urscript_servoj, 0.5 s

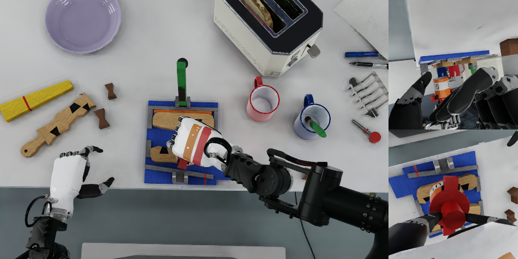R joints 68 -30 1 99 -125 9 -6, 378 -17 158, 4 23 -97, 22 95 23, 26, tips -50 107 195, -57 155 213, -54 106 159, -75 108 152, -95 111 146. L joints 3 23 -43 -87 118 33 18, 350 181 47, 41 -81 -42, 91 38 14, 64, tips 33 96 188, 36 189 197, 42 129 142, 58 138 132, 77 145 123. Camera 166 -37 1260, 22 1 -97, 3 -100 0
servoj([1.1921, -0.5283, 0.0208, 1.7297, -2.1805, 0.1492, -0.1104]) # right
rq_move(187) # right
set_thumb([-0.050, 0.107, 0.195]) # right
set_index([-0.057, 0.155, 0.213]) # right
set_middle([-0.054, 0.106, 0.159]) # right
set_ring([-0.075, 0.108, 0.152]) # right
set_little([-0.095, 0.111, 0.146]) # right
servoj([0.0605, 0.4101, -0.7452, -1.5182, 2.0531, 0.5841, 0.3120]) # left
rq_move(95) # left
set_thumb([0.033, 0.096, 0.188]) # left
set_index([0.036, 0.189, 0.197]) # left
set_middle([0.042, 0.129, 0.142]) # left
set_ring([0.058, 0.138, 0.132]) # left
set_little([0.077, 0.145, 0.123]) # left

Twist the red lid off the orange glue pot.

servoj([1.1862, -0.2350, 0.0295, 1.6276, -2.1514, 0.2652, -0.2887]) # right
rq_move(255) # right
servoj([0.2124, 0.2231, -0.8493, -1.5108, 2.2436, 0.6360, 0.3472]) # left
rq_move(81) # left
set_thumb([0.033, 0.096, 0.189]) # left
set_index([0.036, 0.188, 0.197]) # left
